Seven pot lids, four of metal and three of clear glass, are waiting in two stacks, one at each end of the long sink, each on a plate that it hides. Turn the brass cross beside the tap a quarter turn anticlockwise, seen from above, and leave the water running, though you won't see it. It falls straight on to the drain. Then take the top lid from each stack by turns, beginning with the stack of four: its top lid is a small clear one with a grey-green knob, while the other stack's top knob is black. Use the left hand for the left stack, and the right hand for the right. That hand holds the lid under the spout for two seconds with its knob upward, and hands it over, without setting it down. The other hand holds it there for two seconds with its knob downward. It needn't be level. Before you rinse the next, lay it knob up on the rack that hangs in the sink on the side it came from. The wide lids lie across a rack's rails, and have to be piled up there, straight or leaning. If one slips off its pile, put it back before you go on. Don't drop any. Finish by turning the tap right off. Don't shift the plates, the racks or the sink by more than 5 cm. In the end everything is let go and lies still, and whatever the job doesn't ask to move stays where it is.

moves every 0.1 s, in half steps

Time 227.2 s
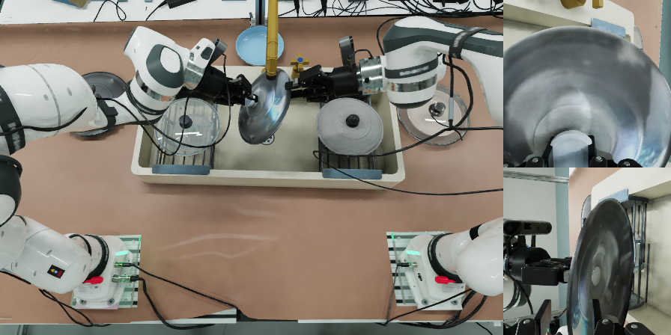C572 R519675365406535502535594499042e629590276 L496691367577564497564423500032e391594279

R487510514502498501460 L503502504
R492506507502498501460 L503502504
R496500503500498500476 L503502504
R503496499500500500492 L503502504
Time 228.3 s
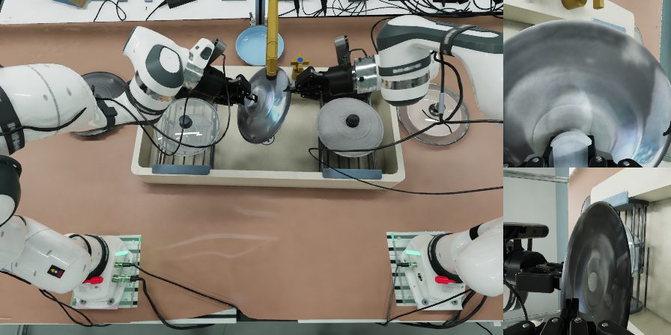C572 R517677367407535502535594500004e627590279 L496691367577564498564423500032e391594279

R504494495 L505502503
R504496495 L504504502
R503498495 L504504500500500500539
R503498495 L504506500500500500539
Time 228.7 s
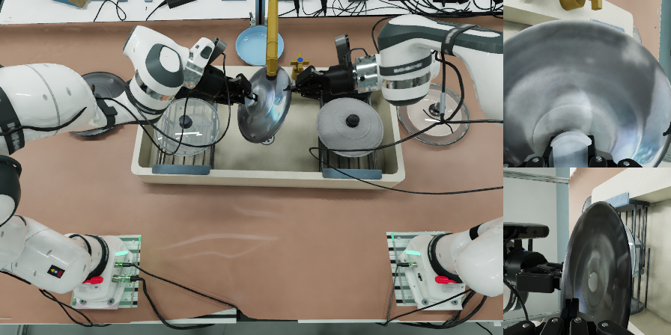C572 R517677368406535502535594500004e627590279 L497690367577564498564423500036e391594279

R503498495 L503506499500500500539
R503498495 L499508502499500502530
R503498495 L496510505501500503518
R502498496 L496510505501500503506
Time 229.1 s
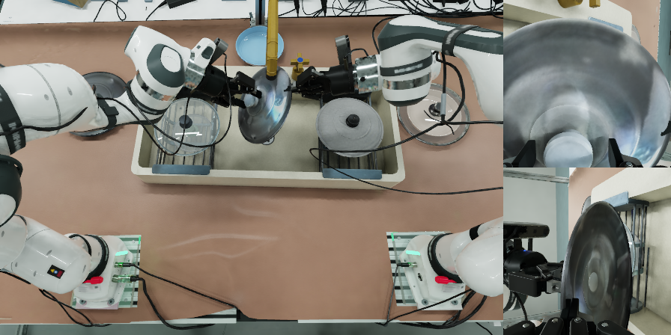C572 R517677367407535502536593500004e628590279 L497690367577563497563423500071e391594280

L496508505
L496504503
L496502503
L496500503
hold
